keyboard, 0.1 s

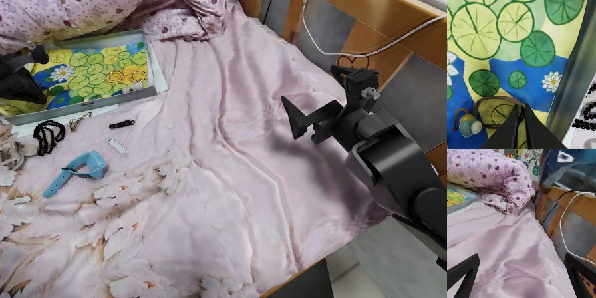R 158 261 274, -41 5 91, 85 -33 41, 99. L -459 376 351, 13 98 12, 49 4 -87, 7. Base. Camera 401, 0 87 48, 100 0 0

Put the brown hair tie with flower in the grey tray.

L> a2 f2 s1 x6
